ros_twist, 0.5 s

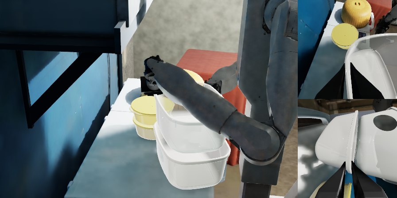R 284 16 147, 19 95 -23, 4 23 97, 15. L 461 154 308, 6 -66 -75, -98 -18 8, 13. Camera 266 1472 916, 15 -89 -43, -99 -16 0

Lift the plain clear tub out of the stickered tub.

right_twist: {linear: {x: -0.004, y: -0.082, z: -0.004}, angular: {x: -0.04, y: -0.02, z: 0.00}}
right_gripper: {position: 0.046}
left_twist: {linear: {x: 0.118, y: 0.037, z: 0.024}, angular: {x: -0.04, y: 0.04, z: 0.04}}
left_gripper: {position: 0.000}
